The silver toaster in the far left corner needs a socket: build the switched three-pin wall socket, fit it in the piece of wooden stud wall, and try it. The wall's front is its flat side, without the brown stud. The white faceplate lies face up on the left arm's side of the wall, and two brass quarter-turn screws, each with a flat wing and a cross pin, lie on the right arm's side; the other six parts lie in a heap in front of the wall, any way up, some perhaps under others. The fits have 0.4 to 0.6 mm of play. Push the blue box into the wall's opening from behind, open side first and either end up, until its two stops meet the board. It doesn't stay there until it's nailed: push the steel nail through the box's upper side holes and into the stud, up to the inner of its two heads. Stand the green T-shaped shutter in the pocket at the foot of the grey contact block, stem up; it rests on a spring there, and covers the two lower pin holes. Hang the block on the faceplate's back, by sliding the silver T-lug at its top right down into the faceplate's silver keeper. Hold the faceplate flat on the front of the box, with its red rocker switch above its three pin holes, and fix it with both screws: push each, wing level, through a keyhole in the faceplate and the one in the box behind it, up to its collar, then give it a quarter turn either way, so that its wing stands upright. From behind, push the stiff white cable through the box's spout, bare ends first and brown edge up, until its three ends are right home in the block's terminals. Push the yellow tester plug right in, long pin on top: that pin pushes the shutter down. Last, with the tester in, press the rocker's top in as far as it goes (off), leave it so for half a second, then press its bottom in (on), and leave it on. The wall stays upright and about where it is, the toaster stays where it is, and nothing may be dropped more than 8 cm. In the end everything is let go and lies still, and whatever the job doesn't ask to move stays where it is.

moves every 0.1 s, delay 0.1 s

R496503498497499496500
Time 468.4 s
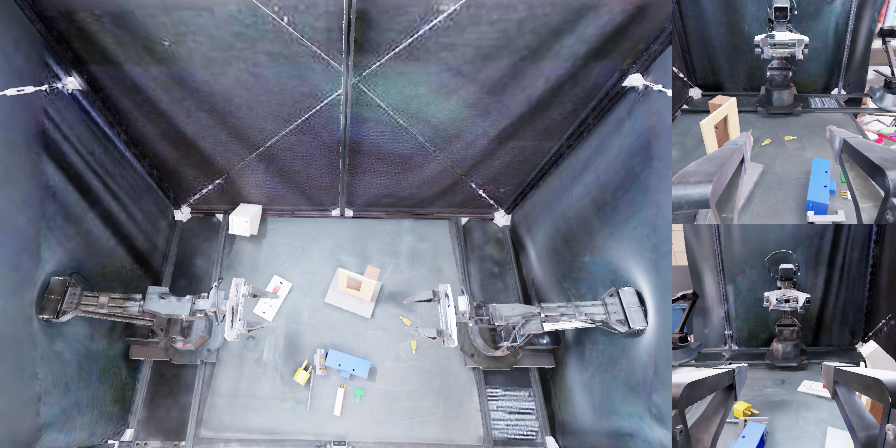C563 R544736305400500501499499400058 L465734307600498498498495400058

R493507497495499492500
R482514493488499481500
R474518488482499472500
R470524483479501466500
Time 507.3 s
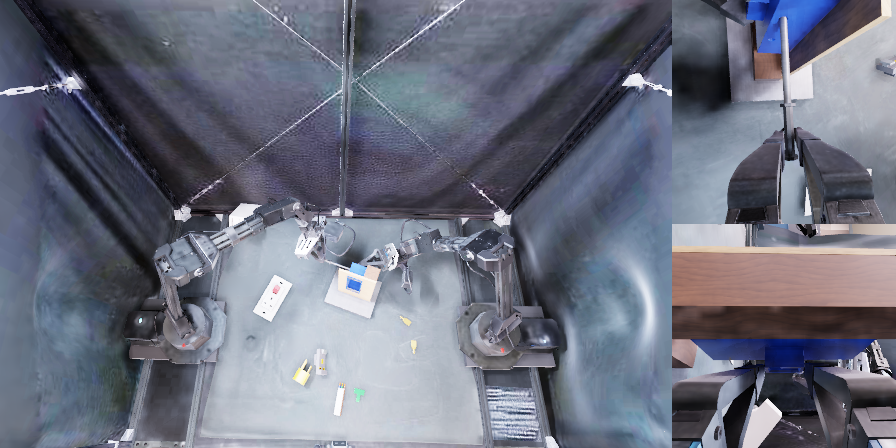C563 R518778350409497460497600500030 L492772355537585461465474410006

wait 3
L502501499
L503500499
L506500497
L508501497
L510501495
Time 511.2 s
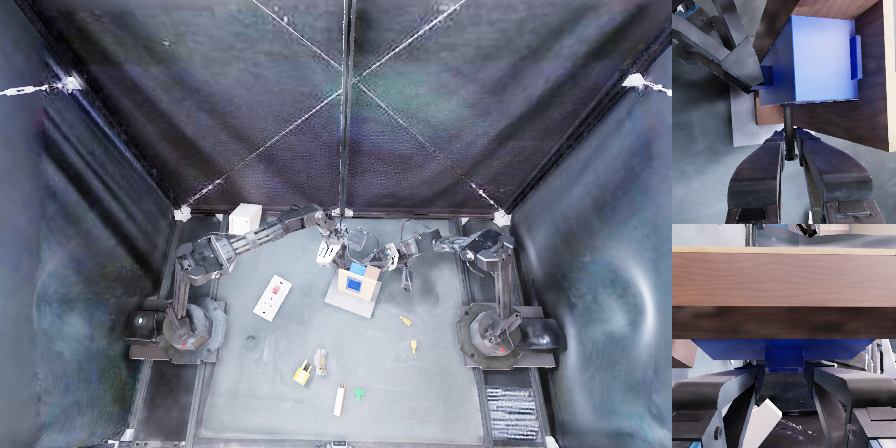C563 R518778350409497460497600500030 L508773349536585461465474410006

L502500499
L502500499
L502500499
L502500499
L502500499
L502500499
L502500499
L502500499
L502500499
L502500499
L502500499
L502500499
R500500499500499499527 L502500499500500500521
R499500499500499499527 L502500499500500500521
R499500501500500499522 L501499499500500500516
R501501507500502499505 L498499503
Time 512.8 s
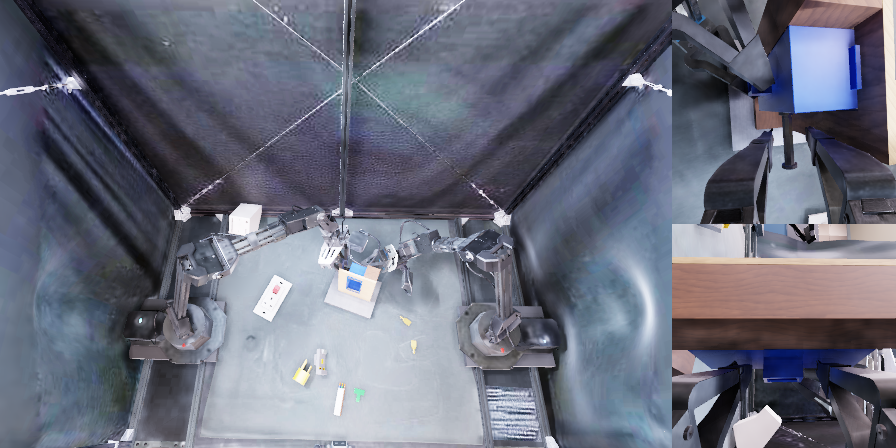C563 R518778348410497458496600499053 L509773348536585461465474410025

R501501506 L498499504
R501501506 L498499503
R501500505 L498499503
R504500507 L498496504
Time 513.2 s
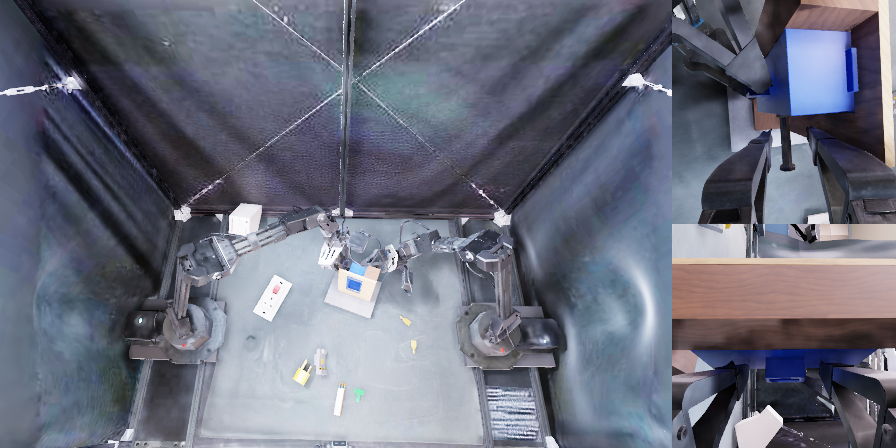C563 R518778348410497458497600499055 L509773347536585461465474410026

R507500508 L498493505
R519500513 L497482509
R530499518 L496473511
R536490523519500503500 L480478509497488503500
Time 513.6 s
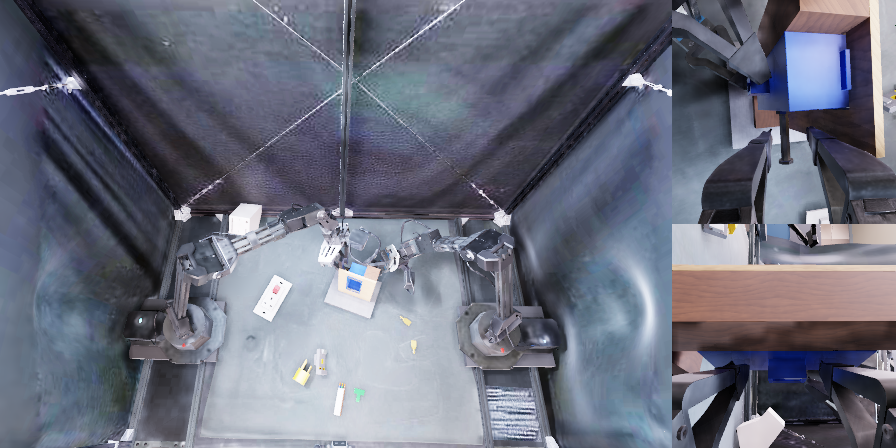C563 R521779348410498456498600499056 L509770349536585460465473410026

R537480524538498505500 L464486506494477507500
R532475521550495505500 L458497489493469509511
R528476519553494504500 L460507474492466509511
R524479515554492502500 L468515454490464508506
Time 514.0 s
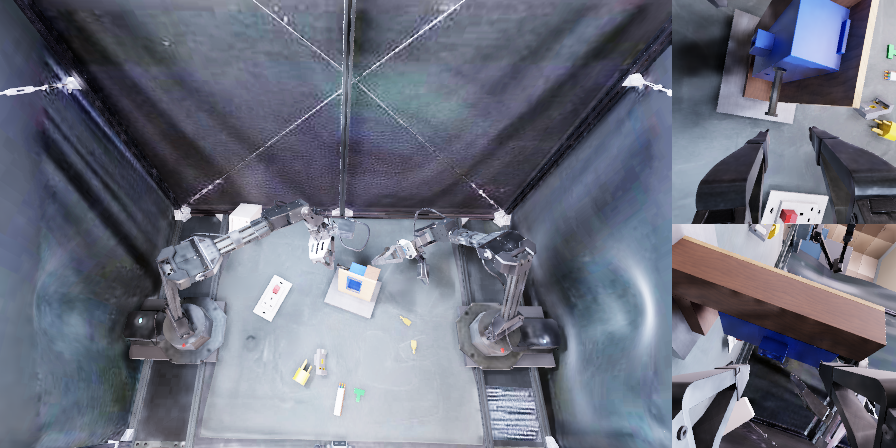C563 R531775352412510453492594533056 L500766350538585464489465407031

R522480513554492501500 L474520439489463507500
R519481509554490499500 L478524428487463508500
R517482506554489498500 L478528426485462508500
R513482501554488496500 L479534428483463510500
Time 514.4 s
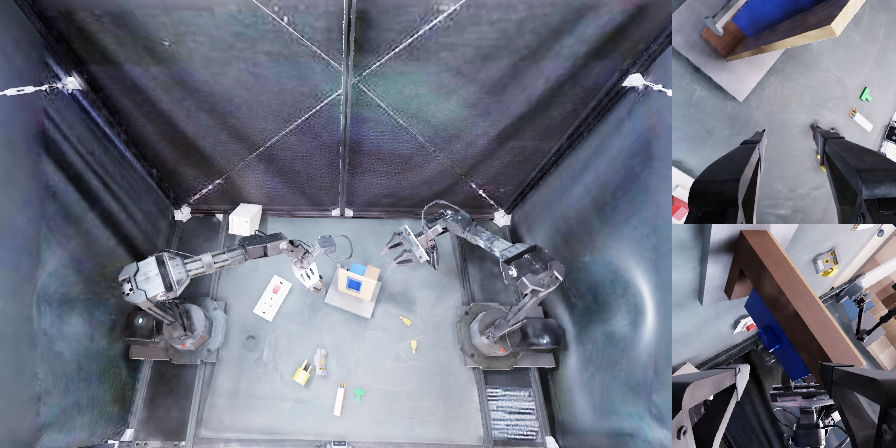C563 R539768354419542458480548585056 L490772329547584473544451424036

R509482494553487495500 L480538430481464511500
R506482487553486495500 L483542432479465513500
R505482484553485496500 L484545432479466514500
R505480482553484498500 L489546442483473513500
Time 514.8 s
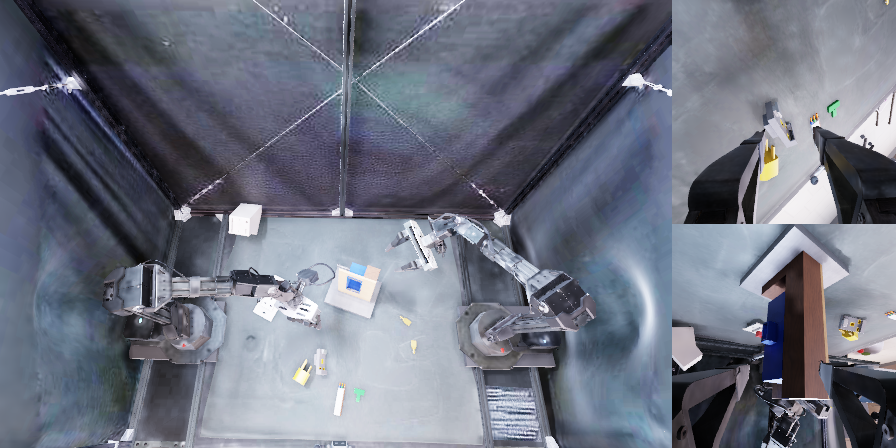C563 R542762350428566480464489593056 L486783304549583474578445470036

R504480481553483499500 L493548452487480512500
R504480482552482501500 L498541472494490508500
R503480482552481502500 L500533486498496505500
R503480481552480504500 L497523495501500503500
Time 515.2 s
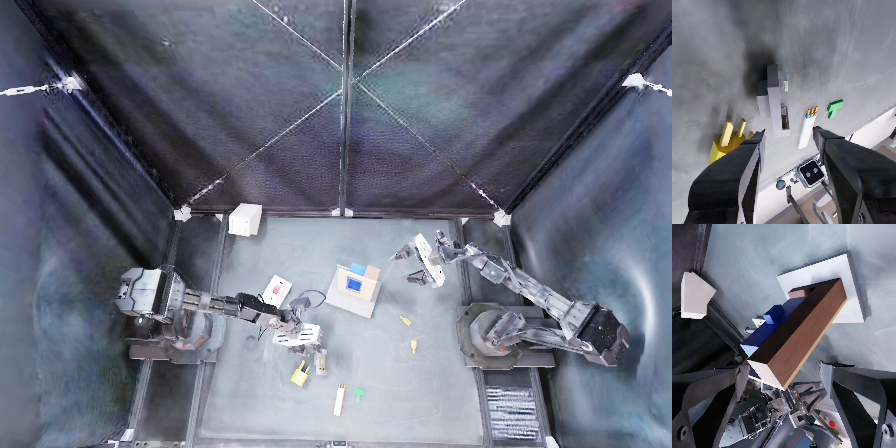C563 R544755341428569507447439559056 L486795289547583472587450498036

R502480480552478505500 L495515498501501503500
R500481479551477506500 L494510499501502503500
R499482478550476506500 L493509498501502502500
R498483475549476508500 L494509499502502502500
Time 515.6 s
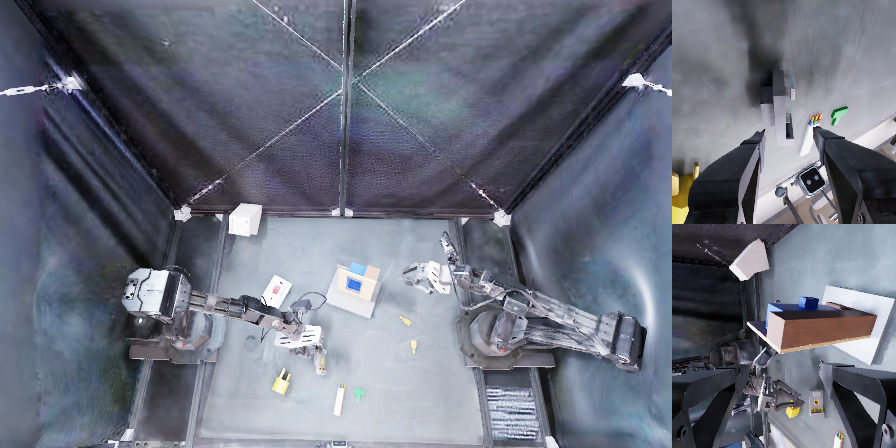C563 R545747332418552524446416497056 L487798288547584472587451500036

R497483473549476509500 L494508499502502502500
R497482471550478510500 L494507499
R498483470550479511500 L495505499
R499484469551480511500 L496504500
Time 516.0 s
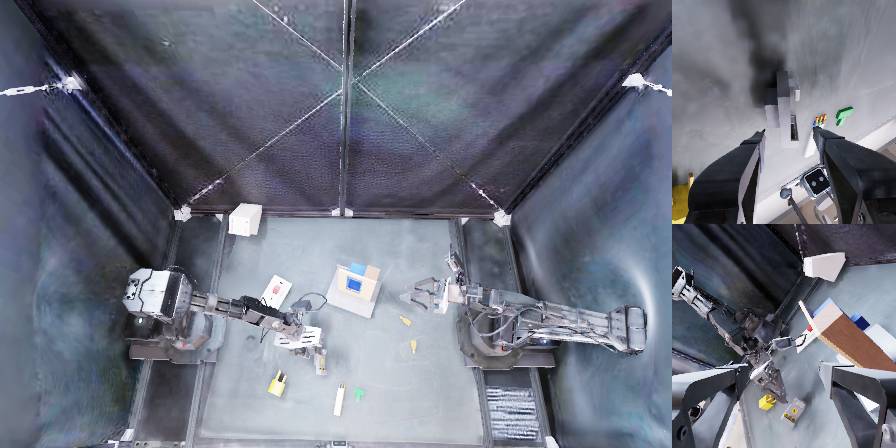C563 R545741320406527520466431436056 L486799288546585473588452498036

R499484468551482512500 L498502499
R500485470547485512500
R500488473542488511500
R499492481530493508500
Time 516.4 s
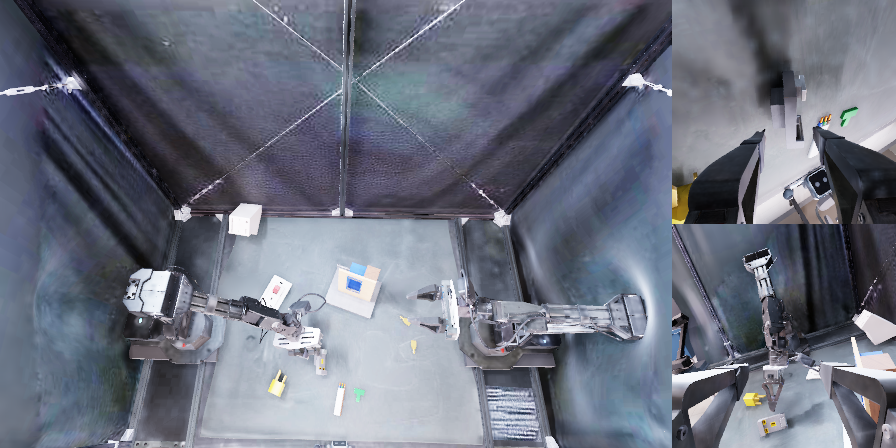C563 R546735308400503506494477403056 L485800288545585473588453497036

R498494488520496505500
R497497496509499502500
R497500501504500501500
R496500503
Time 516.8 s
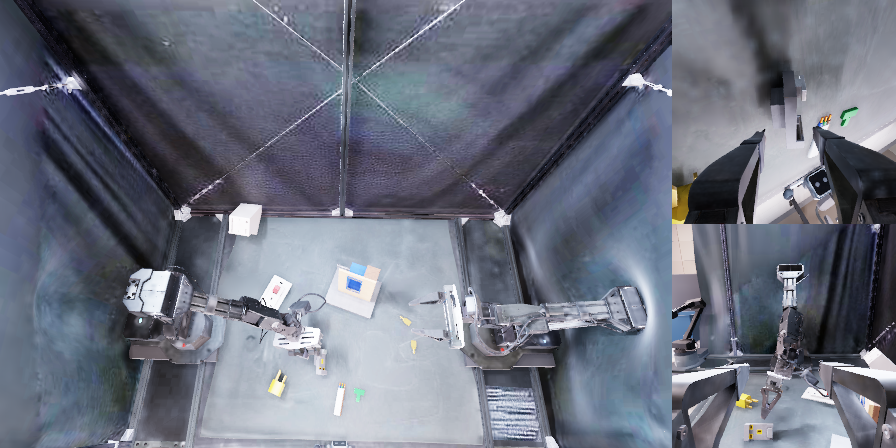C563 R547733303400496499501499400056 L485800288545585473588453497036

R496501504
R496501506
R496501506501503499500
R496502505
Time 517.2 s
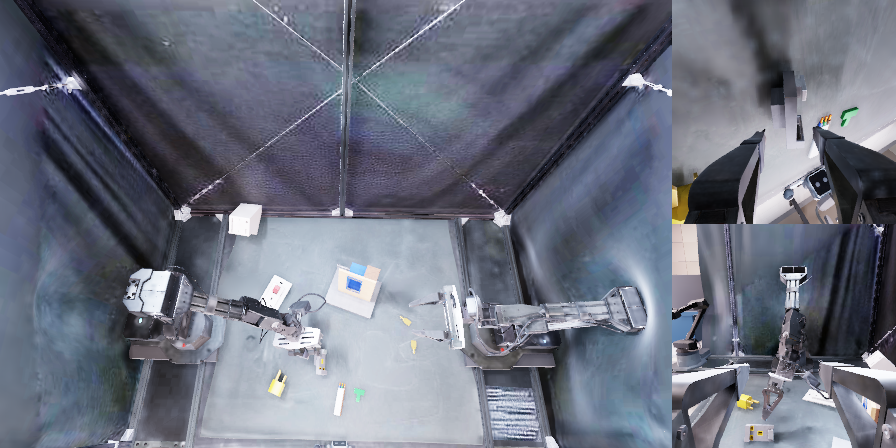C563 R547732303400495498502500400056 L485800288545585473588453497036

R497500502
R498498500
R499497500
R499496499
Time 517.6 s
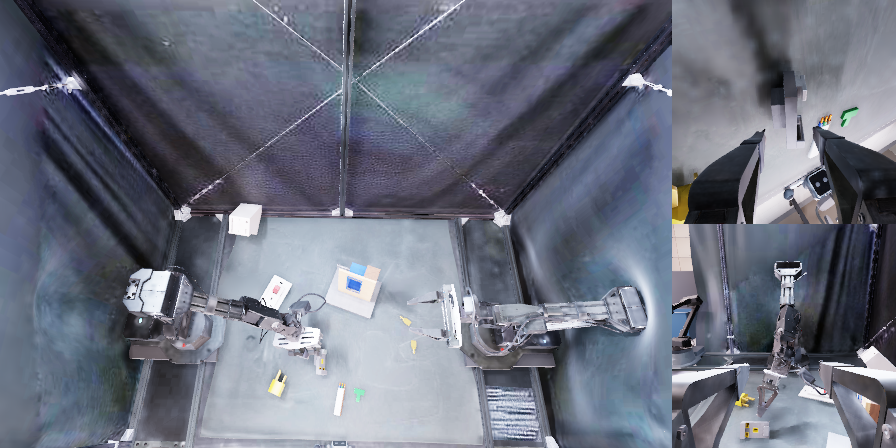C563 R546734304400497500500500400056 L485800288545585473588453497036

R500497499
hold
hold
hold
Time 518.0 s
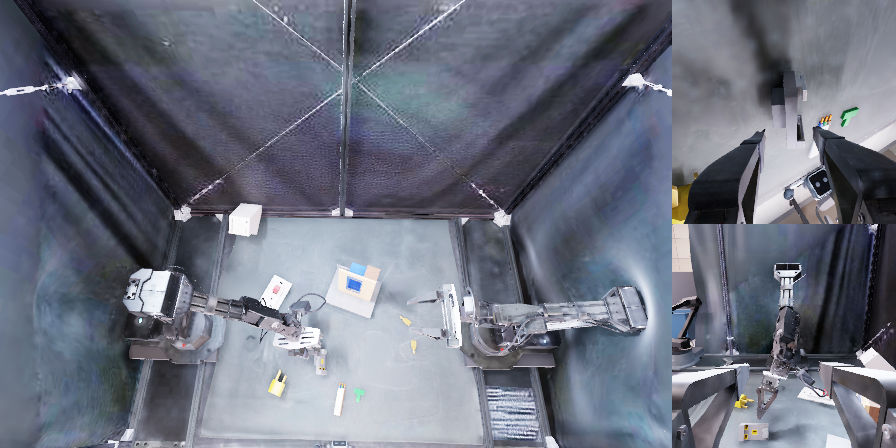C563 R546733304400496500500500400056 L485800288545585473588453497036

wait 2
L502503499
L504506499
L508511497
L512514495501500498500
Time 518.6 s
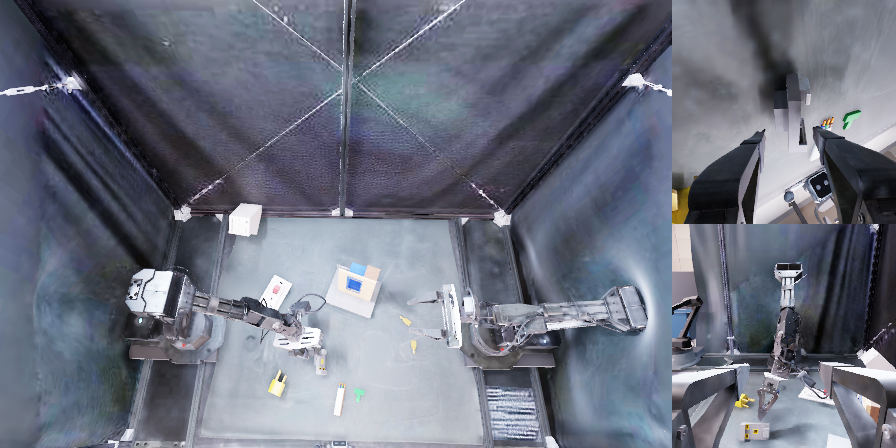C563 R546733304400496500500500400056 L485802288544585473589454498036

L513512494
L513509494
L511505496
L509503498
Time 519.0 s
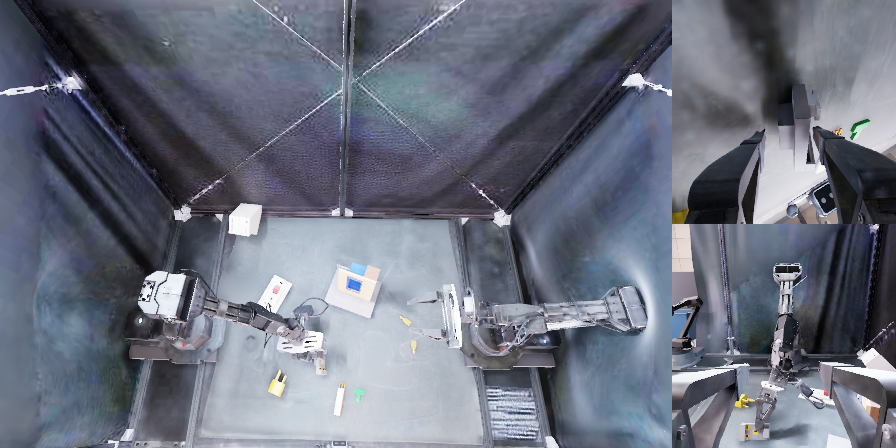C563 R546733304400496500500500400056 L487807286545585473588453498036

L507500498
L507498498
L506496498
L506496499
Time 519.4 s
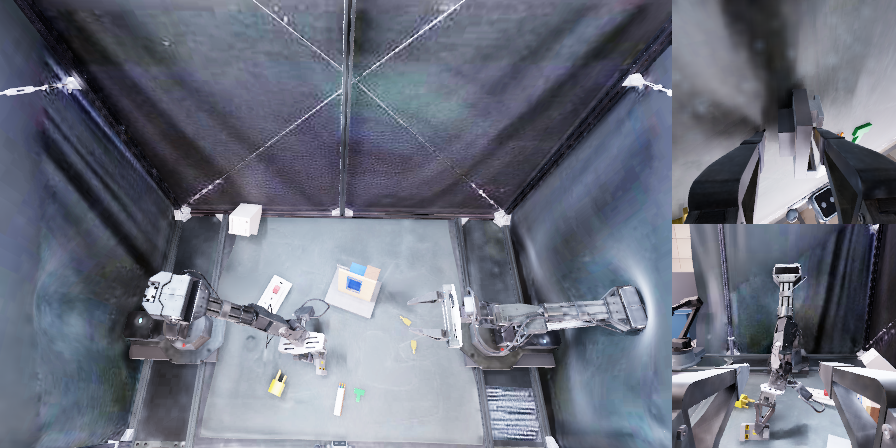C563 R546733304400496500500500400056 L488808286545585474588453498036

L506496499500501498463
L506496499500501498463
L504497499500500499476
L502498500500500500478
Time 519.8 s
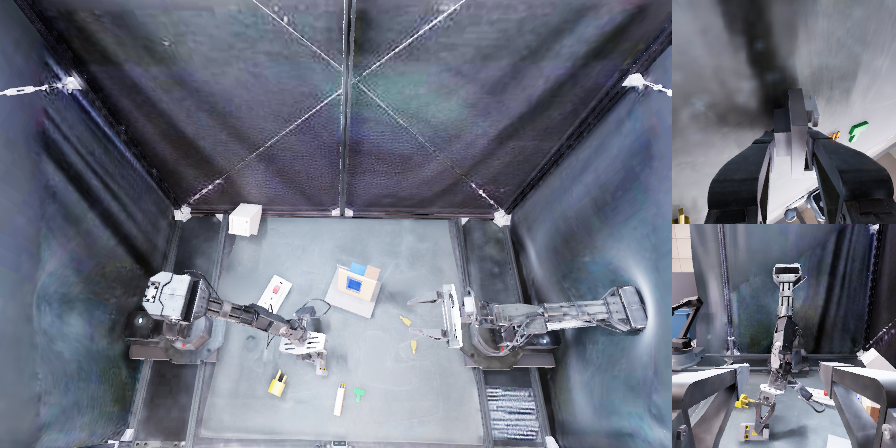C563 R546733304400496500500500400056 L489808286546585473588452498021

L502499500500500500478
L501500499500500500478
hold
hold
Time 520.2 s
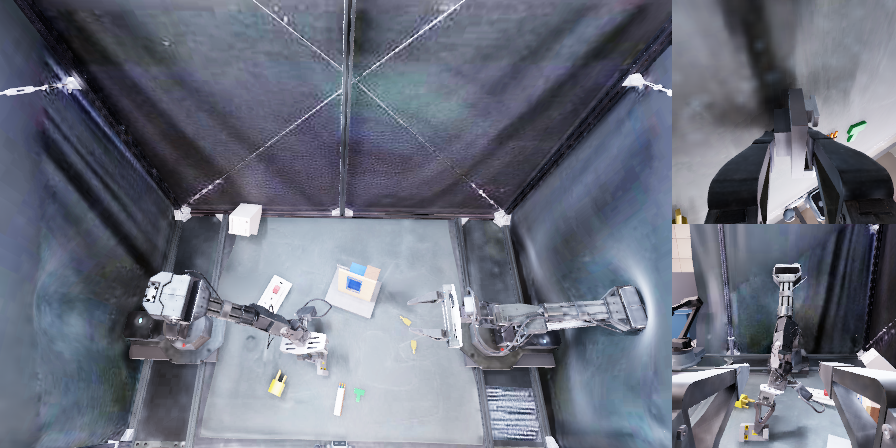C563 R546733304400496500500500400056 L490807286546585473588452497021

hold
hold
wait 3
R497503497502499496500 L500496500
R494506494503497492500 L500493500
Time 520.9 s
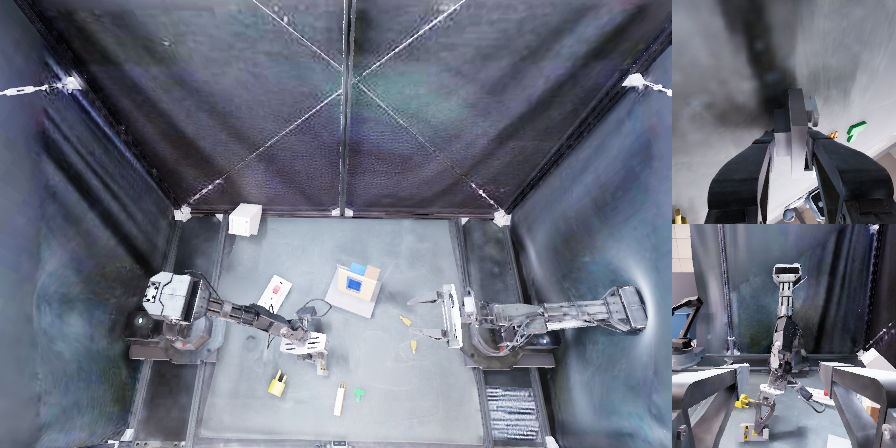C563 R546733303400497500500501400056 L490807286546585474588452498021

R485514484507494481500 L500481500
R478520477510491473500 L501469499
R471528468515489466500 L505460494507507487490
R467533462519489463500 L507457489515513477490
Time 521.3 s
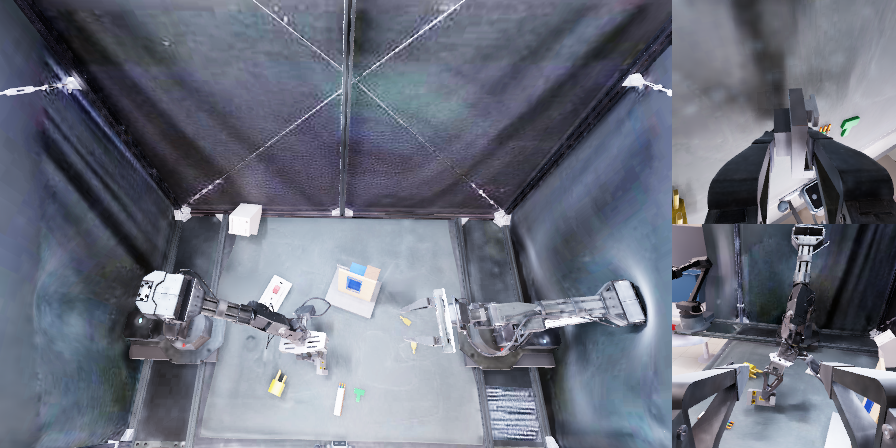C563 R542737299401515494507507401056 L489804286544586474589454499022

R465534463524493469500 L506465483522518467490
R465532467528496476500 L504476481526521462490
R465530470530500486500 L502482481527522459490
R465528471531503492500 L502482480526525458490
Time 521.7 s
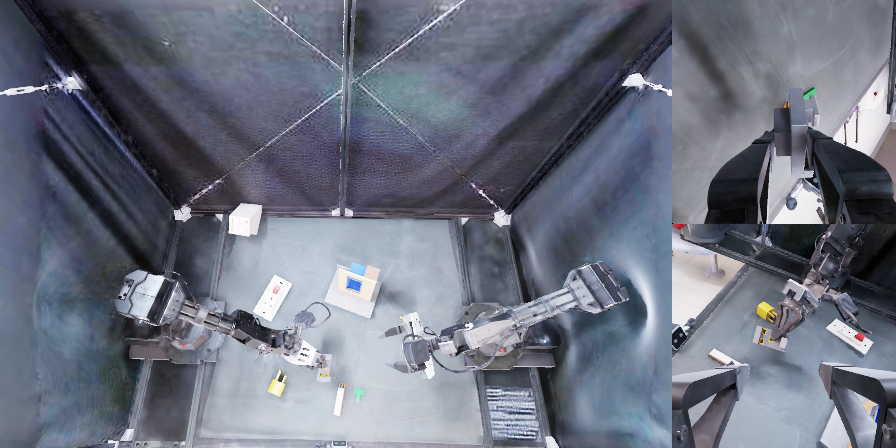C563 R529751283418557495525528407056 L493791280571568482560428466021

R466526471532504500500 L501482480523528458490
R468524472532505505500 L500485480522531459490
R469520474531505510500 L496486481519534461490
R469518476530505513500 L494486484518536462490
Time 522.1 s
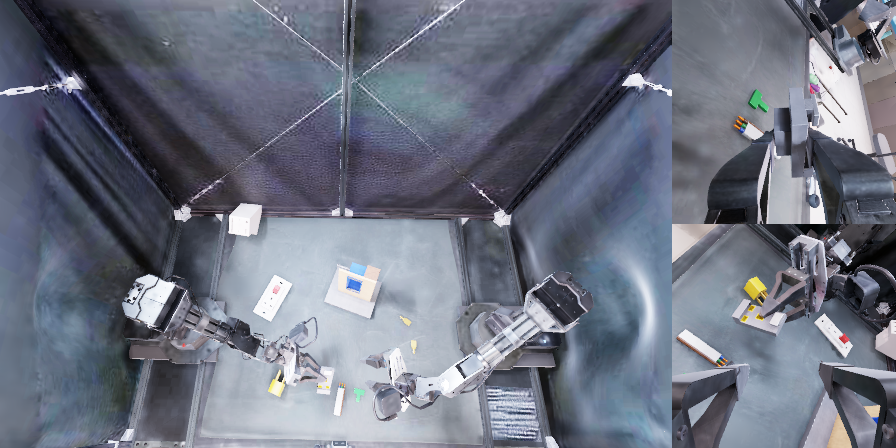C563 R518764272420557522521560423056 L494784271589532468503426433021

R470517476528503516500 L491487486515537463490
R472516476527502518500 L489488486513538464490
R474514479523500517500 L490487488509535466490
R475511482518499516500 L490488491506531469490
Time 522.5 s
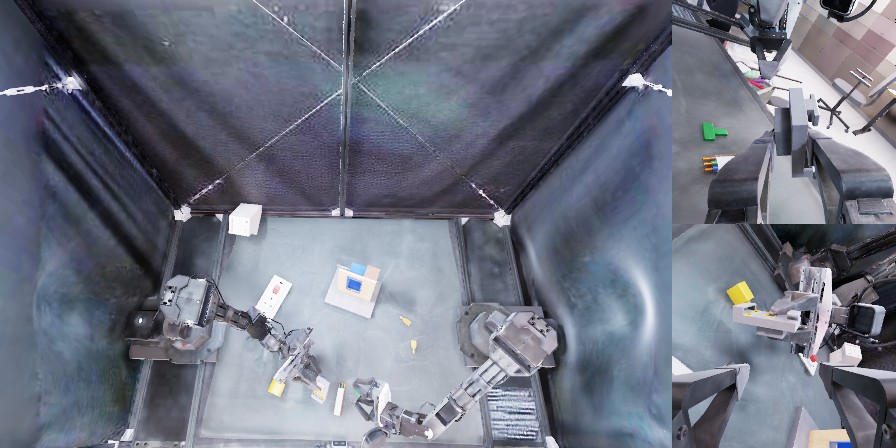C563 R508775263414533540508585447056 L492780265574504433443451434021

R477503494510499512500 L492491495504522477490
R479495503504499508500 L494494498503515484490
R486490507500500505500 L497496500501507492490
R491488510498502503500 L500497502500502496490
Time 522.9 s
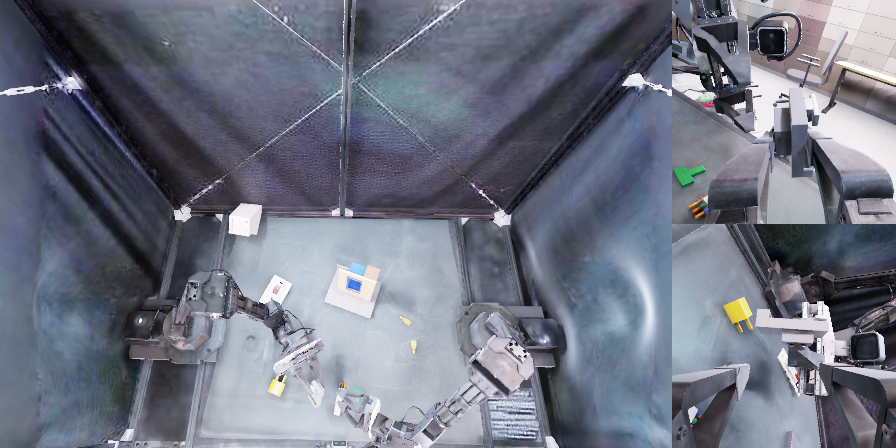C563 R501780259410519540501591460056 L490777262552492415417472452021

R496487507498502503500 L501499504
R498488505498501503500 L501498505
R498488505499501503500 L502498505
R498487506499501503500 L502498505
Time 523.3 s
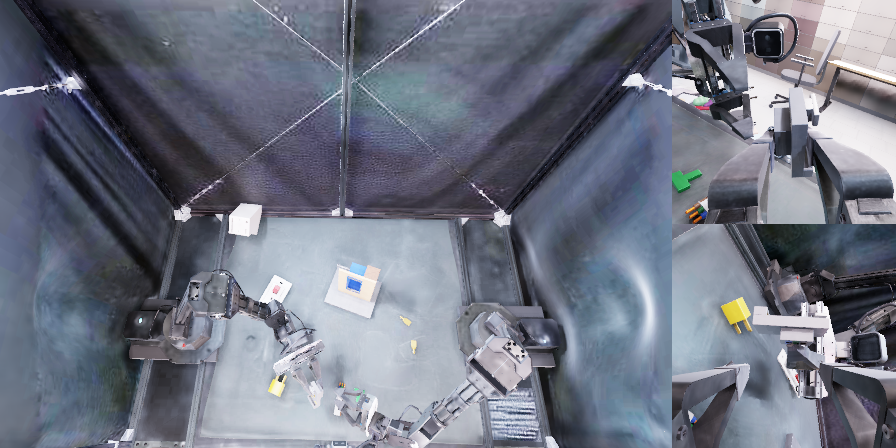C563 R500780259411519540501591459056 L489777262551491414416473453021

R499488505499501503500 L502498504
R499490504499501503500 L501498503
R500493503
R500497502
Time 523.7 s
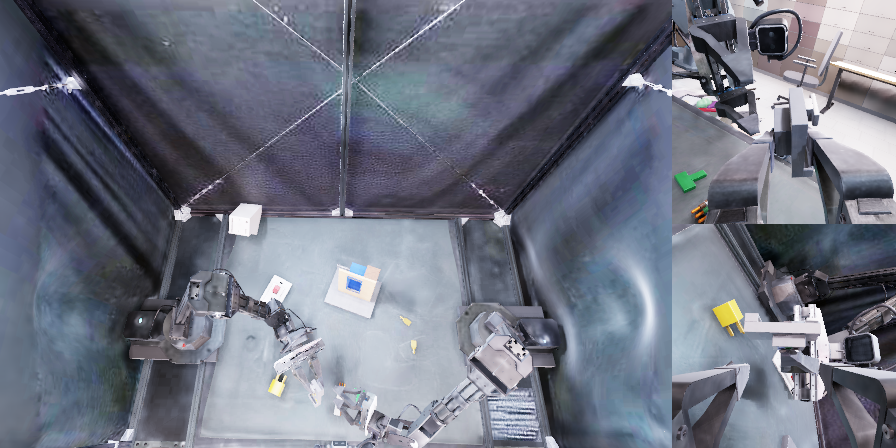C563 R499778260410517541499591459056 L490777263551490415416474452021

hold
hold
hold
R497502502
R493503504
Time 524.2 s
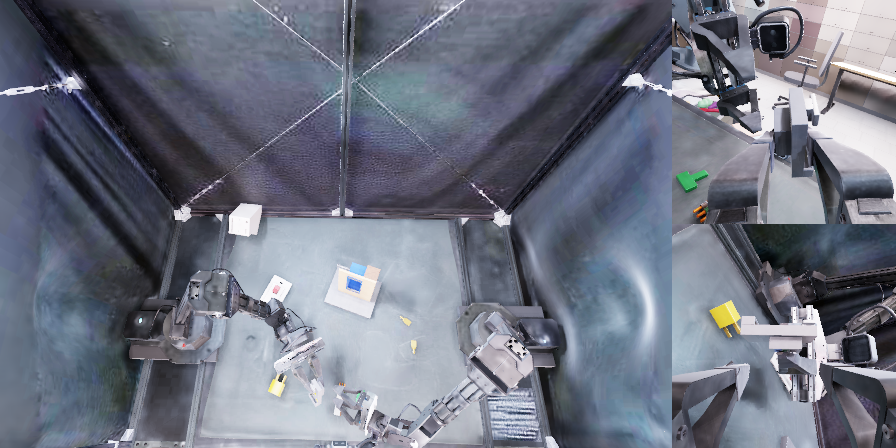C563 R499777261410517541498591458056 L490777263552490415416474452021

R485504508500500499500
R478506510
R477507509
R481508507
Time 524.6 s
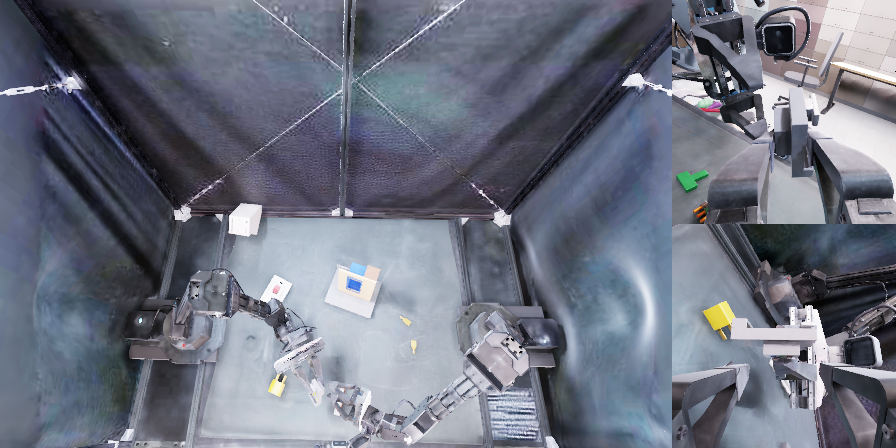C563 R495777264410517541498590457056 L490777263552490415416474452021

R487506502
R490506499
R494505498
R496504498
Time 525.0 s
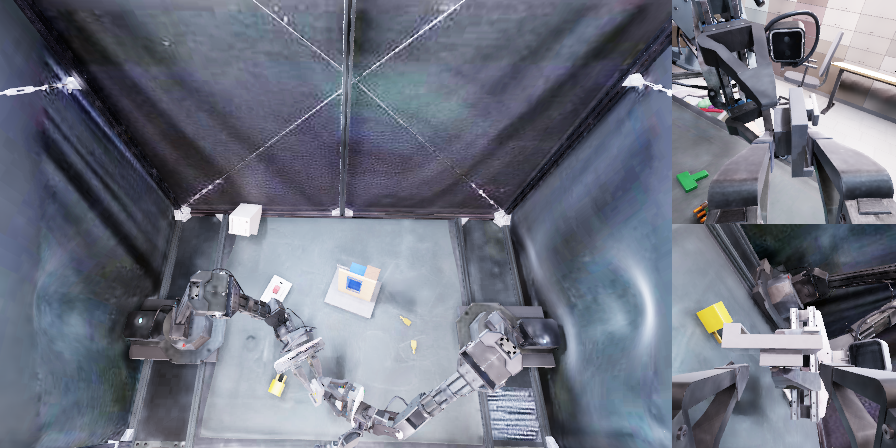C563 R491778266411517541498590457056 L490777263552490415416474452021

R497504498
R497504498
R497504498501500499460
R497504498501500499460
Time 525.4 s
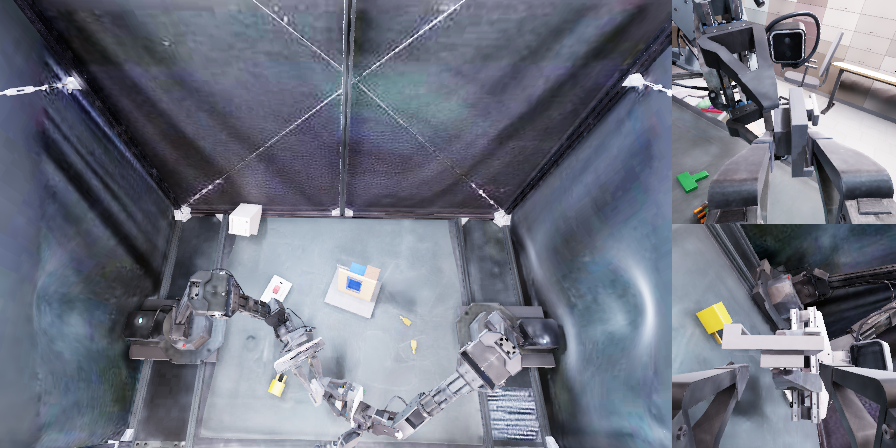C563 R490778265410517541498590458049 L490777263552490415416474452021

R498502499500500499460
R500502499500500499469
R500502500500500499469
R500502499500500499469
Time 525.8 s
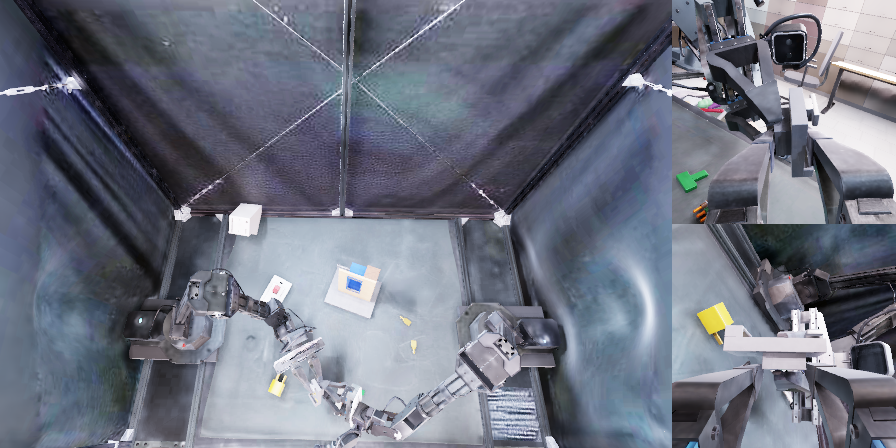C563 R490778265411517541498591458032 L490777263552490415416474452021

hold
hold
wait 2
L501500499500500500514
L501500500500500500514
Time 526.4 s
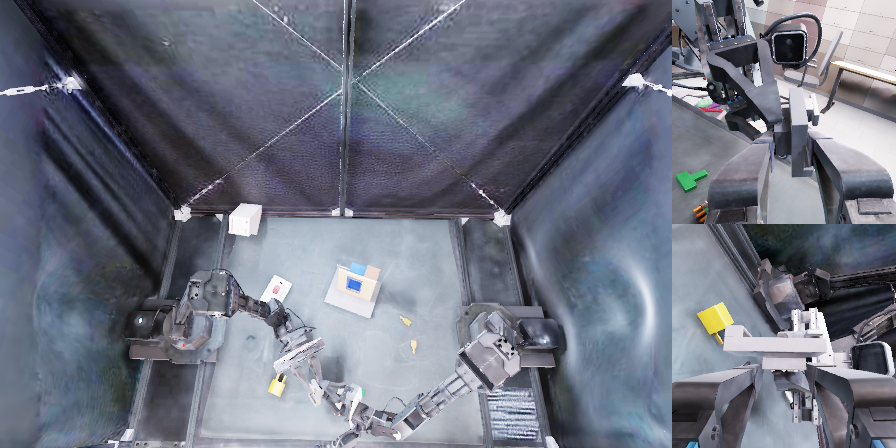C563 R490778265411518541498591458032 L490777263551491415416474452022

L501500500500500500512
R500497500
R500498500
R500497500
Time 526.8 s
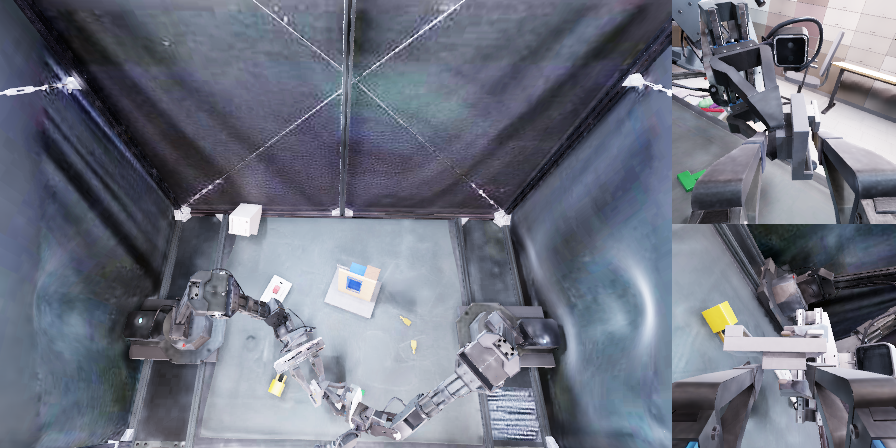C563 R490779265411519541500591458032 L490777263552490415416474452034

R500497501
R500498500 L498500503
R500498500 L496500507
L490502517
L484504527
L482505528
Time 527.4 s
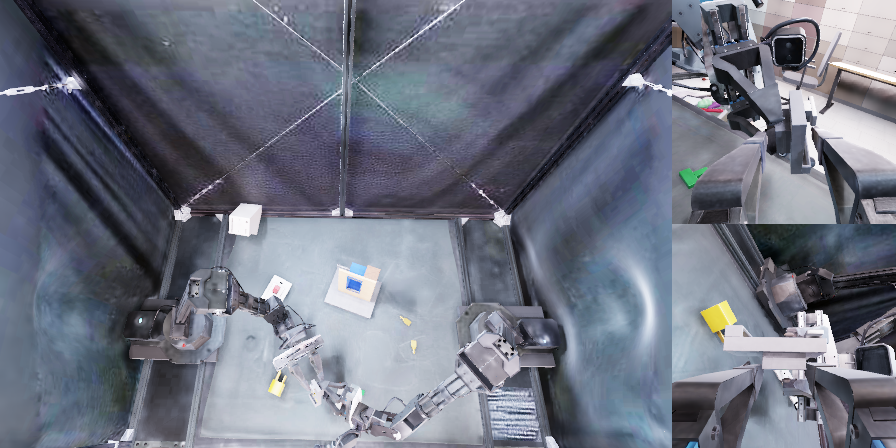C563 R490779265411519541499591458032 L488777267551490415416474453034

L484503524
L489503512
L493502504
L495502500
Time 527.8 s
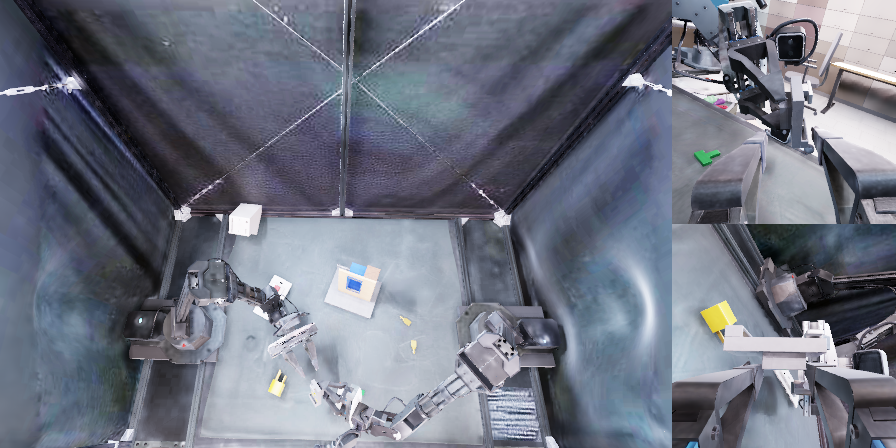C563 R490779265411518541499591458032 L484778274552490415416474452034

L496502499
L497501499
L497502499
L498501500
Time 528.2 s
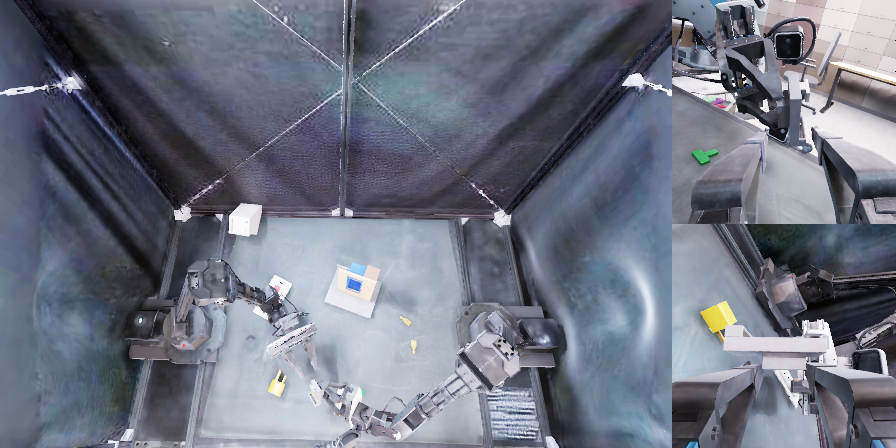C563 R490779265411518541499591458032 L484778274551490415416474452034

hold
hold
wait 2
R506498498
R513497495
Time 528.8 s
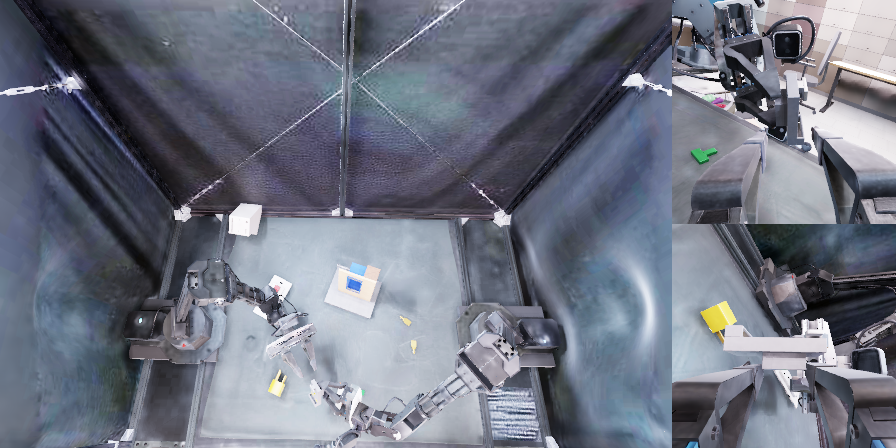C563 R490779265411518541499591458032 L483778274551490415416474452034

R521491502495501495490
R527486507489501490490
R529479517481501486490
R530477523476500484490
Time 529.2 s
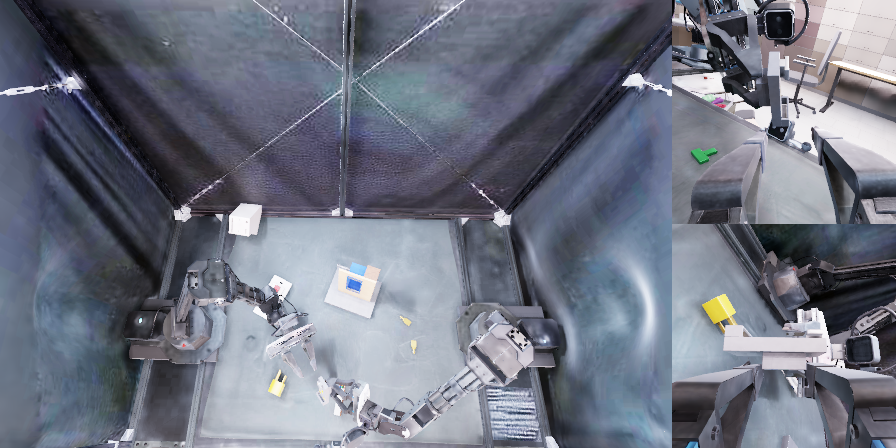C563 R496774267413528540505587450032 L483778274551490415416474452034

R532475528472498485490 L504502499501497504500
R533475528470497487490 L509504497501494508500
R536474527470496491490 L519508492502487519500
R537474526469495494490 L527511486502481527500
